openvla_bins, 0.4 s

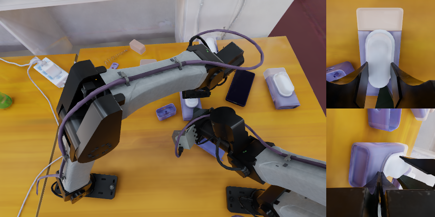R 117 10 556, -50 -35 79, -28 -80 -53, 0. L 105 -56 567, -2 -11 99, 100 -7 1, 35. Camera 569, -5 -39 -92

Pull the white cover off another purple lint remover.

129 128 128 128 128 128 0 124 124 112 128 128 128 54
